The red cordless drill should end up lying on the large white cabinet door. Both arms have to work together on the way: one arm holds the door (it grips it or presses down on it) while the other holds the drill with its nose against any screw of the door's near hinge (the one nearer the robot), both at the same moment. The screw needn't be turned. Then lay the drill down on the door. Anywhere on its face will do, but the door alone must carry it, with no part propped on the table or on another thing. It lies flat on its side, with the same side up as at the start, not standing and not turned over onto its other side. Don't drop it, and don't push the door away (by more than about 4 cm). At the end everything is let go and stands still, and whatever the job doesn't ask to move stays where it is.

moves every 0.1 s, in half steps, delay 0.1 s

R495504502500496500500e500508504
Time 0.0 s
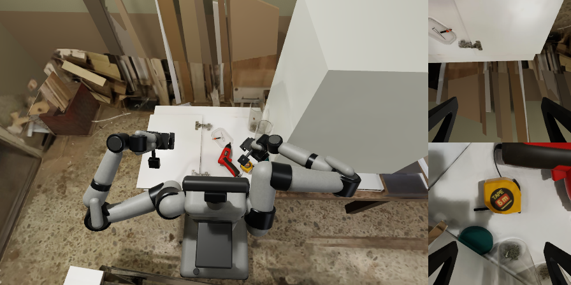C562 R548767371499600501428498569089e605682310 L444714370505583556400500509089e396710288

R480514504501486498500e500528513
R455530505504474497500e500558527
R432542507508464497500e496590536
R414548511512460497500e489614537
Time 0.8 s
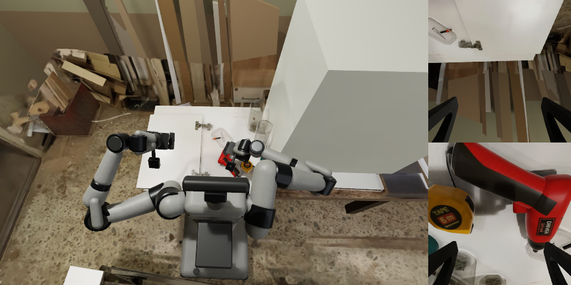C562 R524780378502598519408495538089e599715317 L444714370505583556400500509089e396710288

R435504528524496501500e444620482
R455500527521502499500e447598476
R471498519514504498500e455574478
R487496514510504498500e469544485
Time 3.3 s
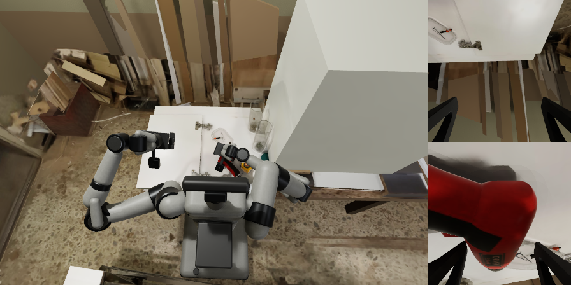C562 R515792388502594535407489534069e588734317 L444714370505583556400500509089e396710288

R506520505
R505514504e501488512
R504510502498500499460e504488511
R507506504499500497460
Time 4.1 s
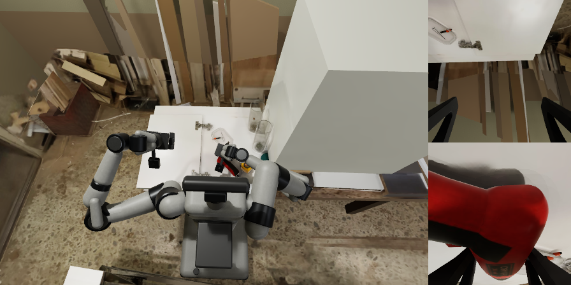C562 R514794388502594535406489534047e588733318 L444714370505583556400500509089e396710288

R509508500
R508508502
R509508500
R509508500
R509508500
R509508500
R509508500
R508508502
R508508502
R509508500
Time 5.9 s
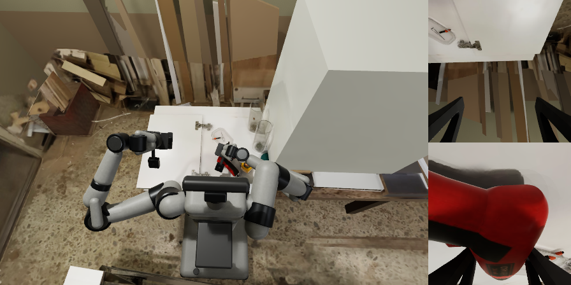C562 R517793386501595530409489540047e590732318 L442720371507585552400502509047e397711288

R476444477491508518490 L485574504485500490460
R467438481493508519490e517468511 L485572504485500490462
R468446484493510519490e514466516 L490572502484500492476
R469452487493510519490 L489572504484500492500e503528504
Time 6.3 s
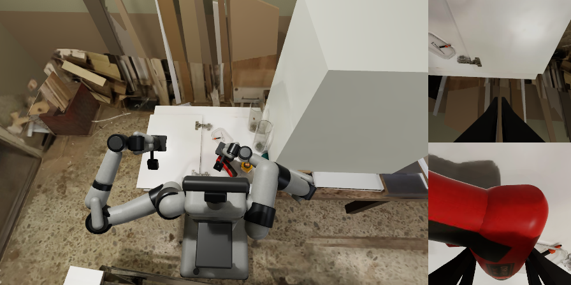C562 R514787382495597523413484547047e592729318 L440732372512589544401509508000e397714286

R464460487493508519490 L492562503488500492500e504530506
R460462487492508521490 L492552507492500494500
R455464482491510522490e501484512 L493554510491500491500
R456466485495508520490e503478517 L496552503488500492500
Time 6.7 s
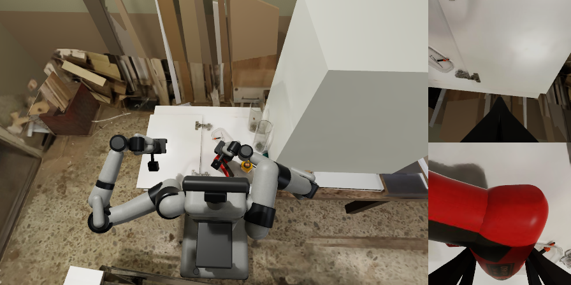C562 R510783380486598516421479557047e593727319 L439746373517592535401515507000e397718287

R455466487495508520490 L496550505490500493500
R454466489491512522490 L496560507488500492500
R457470488495506520490 L496546505489500495500e500516513
R449470486494506522490e495496511 L499536506491500496500e502516514
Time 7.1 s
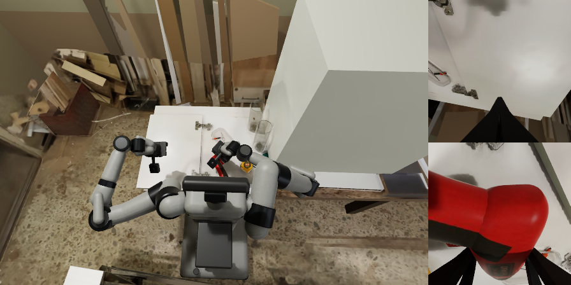C562 R505780377477597511427476564047e592725321 L438758373522594526402521506000e397719289

R444472482489512526490e495498511 L499542511494500495500
R440472482489514528490 L500556509490500493500
R442474483487514527490 L498554508488498492500
R439472479486514529490 L499546511490500493500
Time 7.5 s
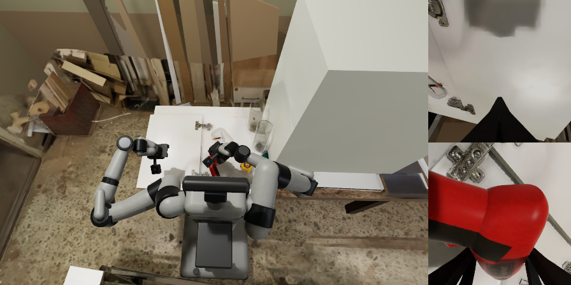C562 R497779374465594505438473574047e591727321 L439768374526595519403526504000e397721292

R434470476487514531490e487520498 L500544509492500494500
R436468480489514532490e488516501 L502540510492500494500
R442468483489514528490 L500540509491498496500
R443472479487514527490 L500536509493498496500
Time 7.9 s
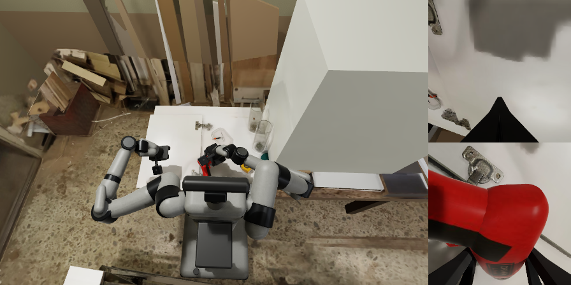C562 R488778370450586500454474585047e588732319 L440779374531594512405531502000e396721297

R440470477487514531490 L500532509495500497500
R443466481489514532490 L498528508495500497500e489472526
R446466483487514531490e487520489 L497526510495500497500e489468528
R449466482487514531490e491516491 L496526507495500497500
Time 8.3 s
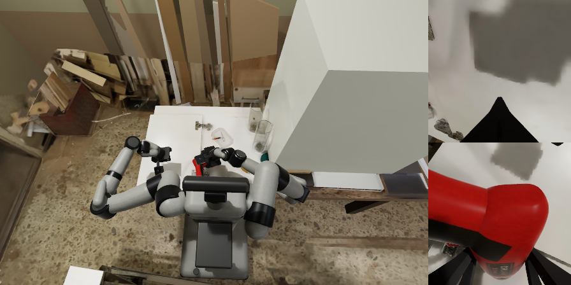C562 R481777366437577497467477592047e586737316 L440784375533594508406534501000e395719301

R453468486488514530490 L499528506495500497500
R458474486487516527490 L498522508496500498500
R459474484486516529490 L498518513496498498500
R461468488487516531490e489520477 L498516513
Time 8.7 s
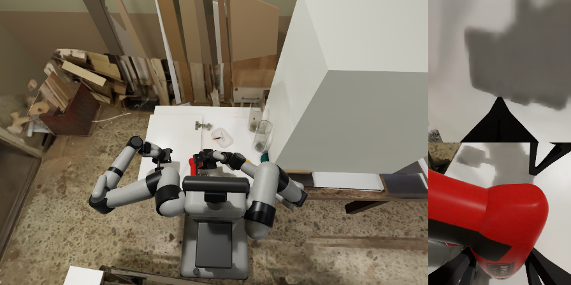C562 R475777363424566498484485598047e584741312 L440791375535594503406535499000e395717305

R462464490490514530490e493514483 L500514509499498497500
R472470493494506522490 L501508507
R479478497497506516490 L501506507
R478478494494508517490 L503504504499500497500
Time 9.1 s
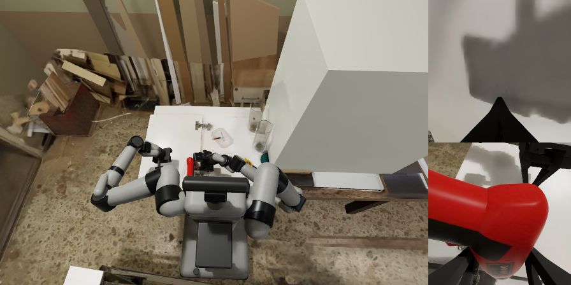C562 R472775362418557500492489599047e583744308 L440793376536593503407536498000e396718306

R476478495493508519490e496504494 L502506501
R478476496496506518490e499498502 L499504502
R482476500497506514490 L501506503498500499500
R482480496495506515490 L502508501
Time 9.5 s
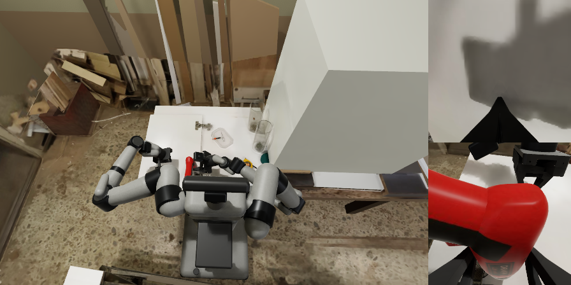C562 R470774362414551502498493600047e583745307 L440793377536593502407536498000e396719307

R485482495497504512490 L499506502
R486480497500502509490e499500502 L500504500
R488478501503500508490e501496507 L500504500
R491478505504500506490 L500504500
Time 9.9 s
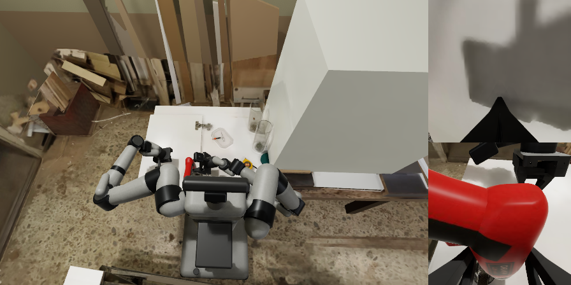C562 R469774362412548503501496600047e582745305 L440793377536593502407536499000e396719308

R489480499 L500504500
R491482500 L499506497
R490482497 L499506497
R489480499 L500504500
R489480499 L500504500
R491482500 L500504500
R492482498 L501506498
R490480497 L501506498
R489480499 L500504500e500496504
R489480499 L500504500
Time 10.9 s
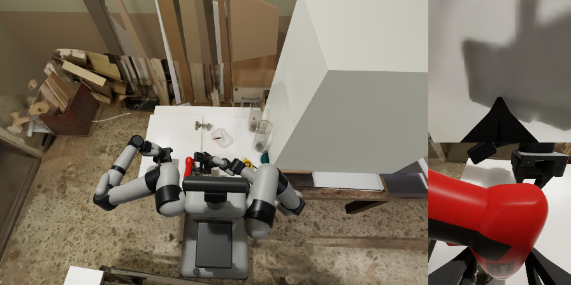C562 R469774362412548503502496600047e583745306 L441793377536593502407537499000e396719308

R489480499 L498504499
R489480499 L499504497
R489480499 L499504497
R489480499 L499504497
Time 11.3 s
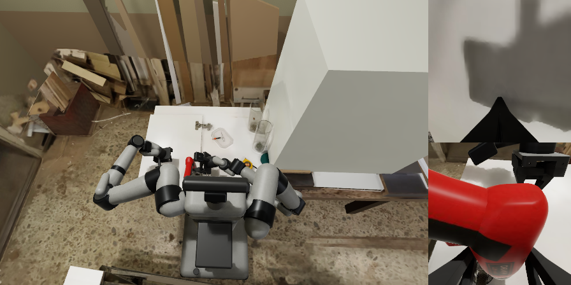C562 R469774362412548503502496600047e583745306 L441793377537593502407537498000e396719308

R491480500 L499504497
R493482501 L499504497
R495486502 L499504497
R495486502 L499504497
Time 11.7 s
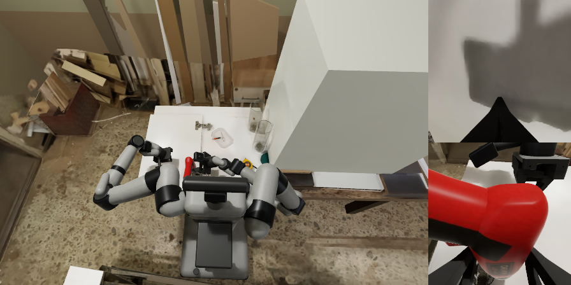C562 R469774362412547503501496600047e583745306 L441793377537593502407537498000e396719308

R495486502 L499504497
R496486500 L499504497
R496486500 L499504497
R496488500 L499504497
R496488500 L499504497
R493496496 L498506499
R491502491 L499508497
R493504492 L497508496
R499512497e505490512 L497508496
R499518502e507486517 L497508496
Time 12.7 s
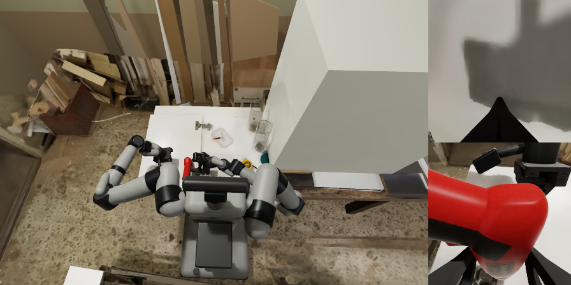C562 R467772360411545504501494600047e582745306 L441793377537593502407537499000e396719308

R504518500 L497508496
R507518504 L497508496
R504518500 L497508496
R503512499 L497508496
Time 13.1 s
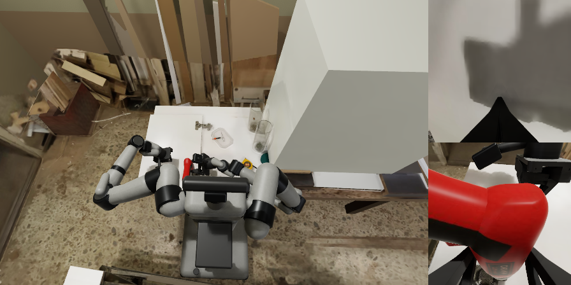C562 R467775360411545503501495600047e583743308 L441793377537593502407537499000e396719308

R504512502e506488514 L497508496e499492506
R504514502e507486517 L497508496e497492505
R505514503 L497508496
R505514503 L497508496
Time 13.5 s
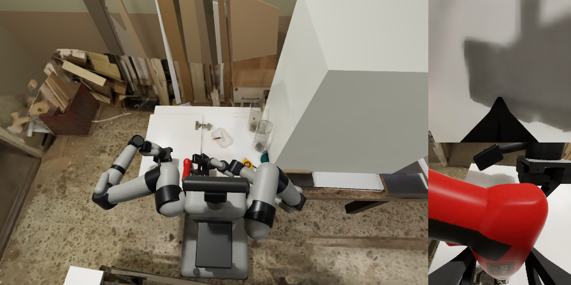C562 R467776360411545503501494600047e584742310 L441793377537593502407538499000e396718308

R504510500 L499508497
R504506500 L497508496
R504506500 L497508496
R503506499 L497508496
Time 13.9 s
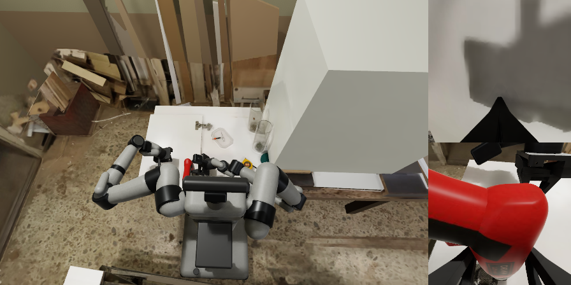C562 R467777360411546503501495600047e584742310 L441793377537593502407537499000e396718308

R503506499 L497508496
R503506499 L497508496
R503506499 L497508496
R503506499 L497508496
R503506499 L497508496
R503504499 L497508496
R503504499 L497508496
R502506501 L497508496
R500508500 L497508496
R500506500 L497508496
L497508496
L497508496
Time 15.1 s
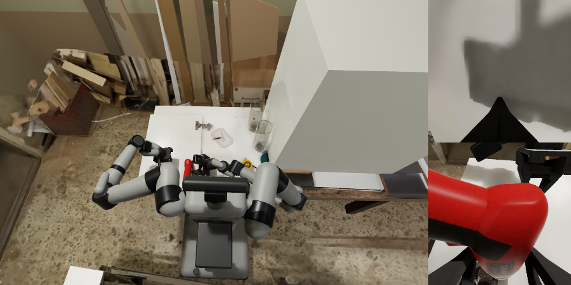C562 R467778360411546503501495600047e584742310 L441793377537593502407537499000e396718308

L497508496
L497508496
L497508496
L497508496
L497508496
L497508496
L497508496
L497508496
L497508496
R500502500 L497508496
R500506500 L497508496
R500504500 L497508496
L497508496
L497508496
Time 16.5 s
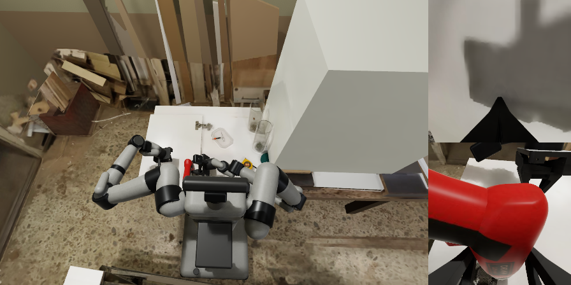C562 R467778361411545503501494600047e584742311 L441793377538593502407538498000e395715308

L497508496
L497508496
L497508496
L497508496
L497508496
L497508496
L497508496
L497508496
L497508496
R500484500502498496490 L490484497
R500468500504496493490 L484462497
R481462511504500487490 L462450504500496504500
R458452526510502485490 L446452511503494508500
R455450525511502492490e466498555 L457476501501496507500
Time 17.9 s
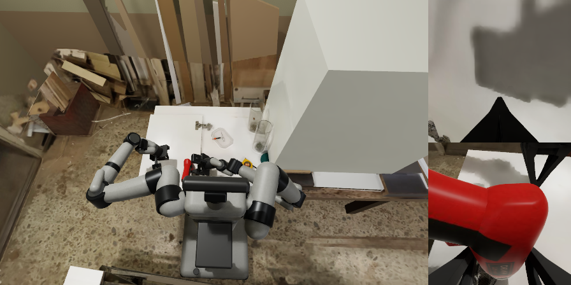C562 R464775362417555504501493600047e580742316 L433783381534594507406534496000e393711307

R446460534512506493490e455502556 L457494492498494508500
R445492540509510487490 L445494495497490510500
R449498531507508490490 L448486510503488508500
R454494531512502486490 L450484511505490509500
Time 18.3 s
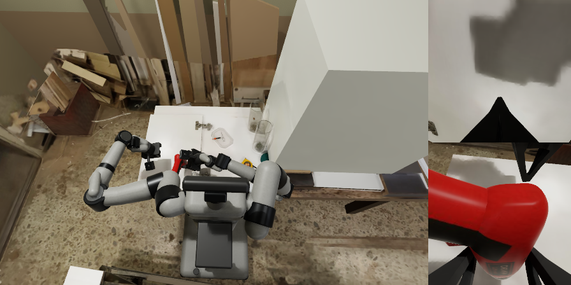C562 R454774367422562511504489599047e569743326 L423781381527596509404528491000e393711304

R456498536514498476490 L442486509504488511500
R459494533511498481490 L448490510503488508500
R469490527511494481490 L451488509504490506500
R476500522512490475490 L441486511505490509500
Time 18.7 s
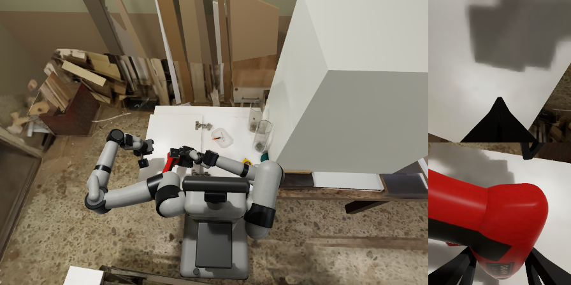C562 R448774372430570513501482598047e561741334 L414779383521597512404523486000e393712303

R483500521511490478490 L445486513506490510500
R485496522511490478490 L455490509505492509500
R488502521511486472490 L455490509503490508500e498490499
R487500527516484468490 L456492508503490508500e498486499
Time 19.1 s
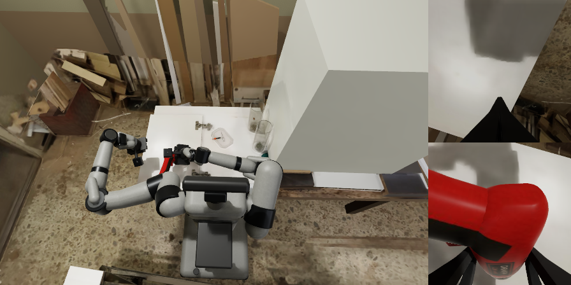C562 R446777374445583512487477596047e552732344 L403776386513598518404517479000e393712302

R488498525516482468490 L466494506501494507500
R490498524515482469490 L487498500
R493498523513482469490 L495498502
R497498525514484467490
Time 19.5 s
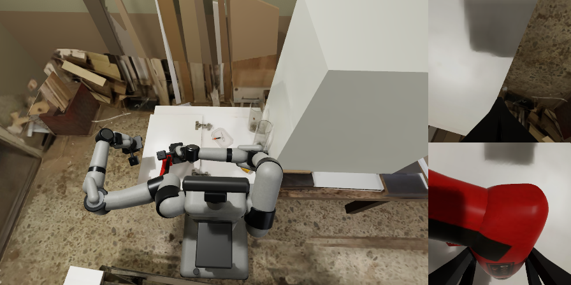C562 R444780376461591512470475592047e544722352 L400775386511598518404515477000e393711302

R498498523516484468490
R496498522515482469490
R498500521513482469490
R498500523516482468490
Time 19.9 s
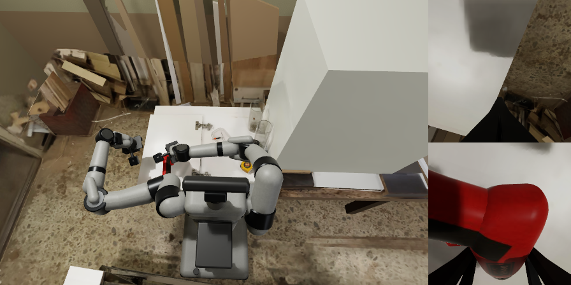C562 R445782379484597516451478585047e532710356 L400775386511598518404515477000e393711302

R496498522515482469490
R492498521513482469490
R496500522513482469490
R496504522516482468490e442478487
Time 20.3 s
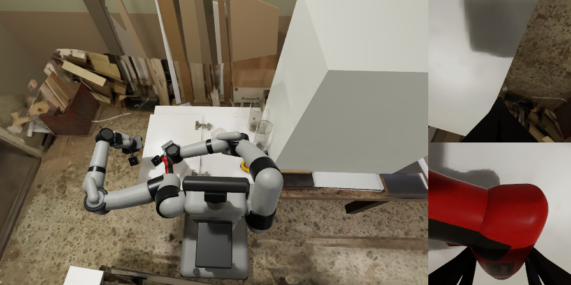C562 R445784382503597523436484575047e521703355 L400775386511598518404515477000e393711302

R495508520515482469490
R495512515511488478490
R496512509507494486490
R498512508505496489490
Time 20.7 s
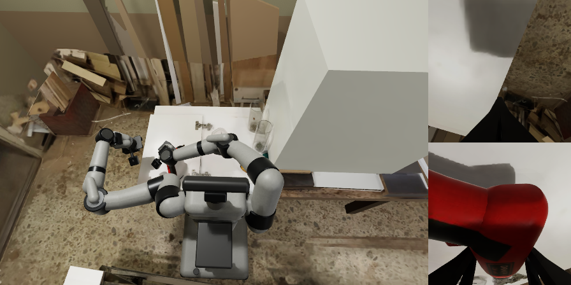C562 R445787384515594530428490569047e513701353 L400775386511598518404515477000e393711302

R498508508504498493490
R499506506
R501506507
R503508508e507520499
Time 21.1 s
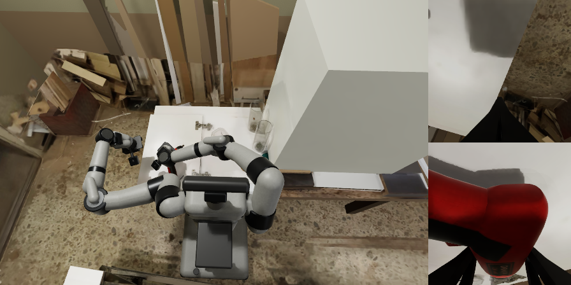C562 R444789384517594530427491568047e511702352 L400775386511598518404515477000e393711302

R503508508e507522499
R507512504
R509510504
R510508507
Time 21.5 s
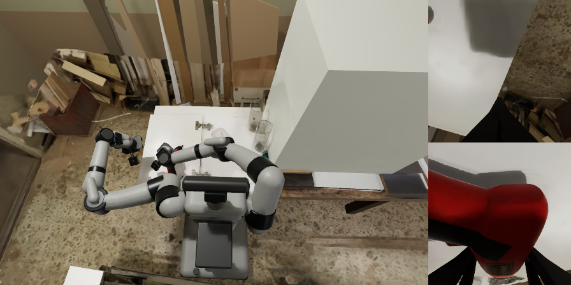C562 R443789384516594532427490567047e511704351 L400775386511598518404515477000e393711302

R510508507
R510508507
R510508507
R511506505
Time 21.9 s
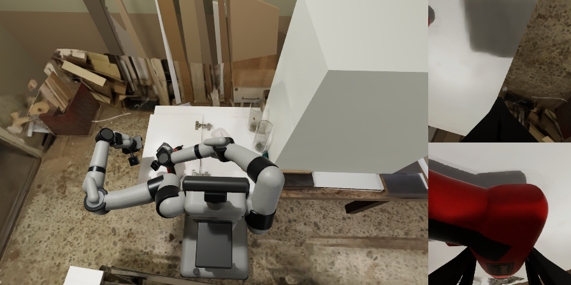C562 R443789384516594532427490567047e511704351 L400775386511598518404515477000e393711302

R513506506
R511506505
R511506505
R511506505501502498524
R511506505501502498524
R511506505498502499522
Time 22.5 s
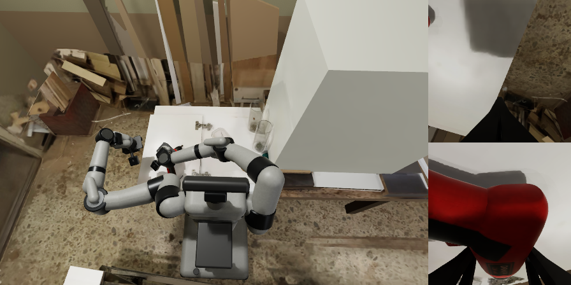C562 R443789384516594531427490567065e511705351 L400775386511598518404515477000e393711302

R510506507500502500505
R513506506
R511504505
R510504507
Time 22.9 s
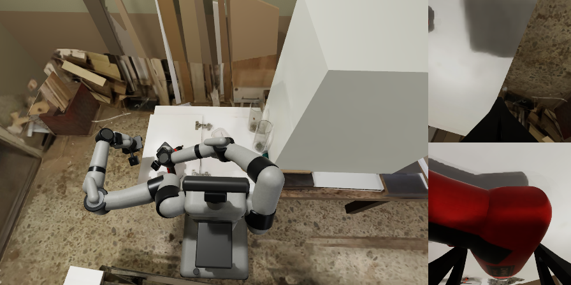C562 R443790385516594531426490567069e511704351 L400775386511598518404515477000e393711302

R506486501
R502466492
R496434480
R491414473
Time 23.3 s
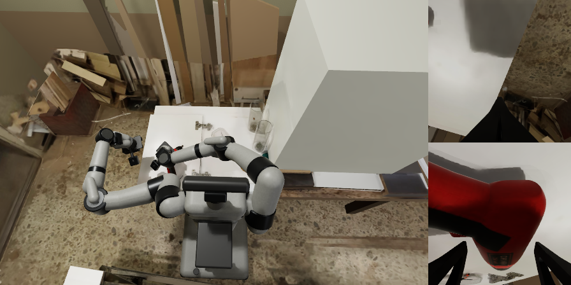C562 R442784382516594532427490567069e511701352 L400775386511598518404515477000e393711302

R494420479
R501438485
R509470495
R511492501
